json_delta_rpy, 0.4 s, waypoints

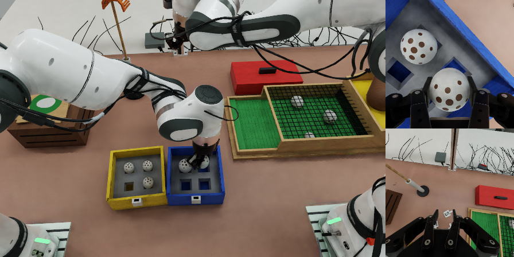R 564 -14 331, 40 4 -92, 13 -99 1, 45. L 236 -54 86, 1 1 -100, 68 -74 0, 49. Camera -195 7 869, 60 -4 -80, -7 -100 0

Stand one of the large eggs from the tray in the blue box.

{"right": {"position": {"x": -0.5, "y": -0.6, "z": 0.5}, "rotation": {"roll": -0.2, "pitch": -0.1, "yaw": 0.0}}, "left": {"position": {"x": 0.8, "y": -6.3, "z": -19.5}, "rotation": {"roll": -0.6, "pitch": 0.3, "yaw": 0.1}, "grip": 0.55}}
